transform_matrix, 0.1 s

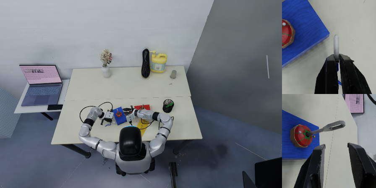R 330 73 145, 34 87 -34, 49 14 86, 24. L 270 183 95, -12 -48 -87, -98 21 2, 5. Camera -195 -49 1213, 54 -1 -84, -5 -100 -1
right matrix: -0.798 0.494 0.345 0.330 0.464 0.139 0.875 0.073 0.384 0.859 -0.340 0.145; gripper: 0.024
left matrix: -0.169 -0.978 -0.120 0.270 -0.853 0.206 -0.479 0.183 0.493 0.021 -0.870 0.095; gripper: 0.005

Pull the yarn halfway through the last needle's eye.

right matrix: -0.798 0.494 0.345 0.330 0.464 0.139 0.875 0.074 0.384 0.859 -0.340 0.145
left matrix: -0.001 -1.000 -0.012 0.298 -0.868 0.007 -0.496 0.190 0.496 0.009 -0.868 0.119; gripper: 0.000
